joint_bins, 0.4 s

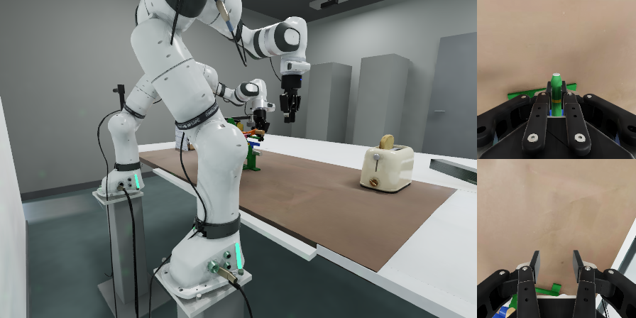R joints -25 -31 30 -129 16 101 76, 403 -311 273, 0 0 -100, -97 -25 0, 45. L joints -34 35 10 -73 -28 100 -14, 613 56 142, -22 -31 -93, 2 -95 31, 14. Camera -346 -914 327, 62 75 -22, 77 -64 0

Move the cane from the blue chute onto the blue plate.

128 128 128 128 128 128 128 131 128 128 128 127 128 129 129 0
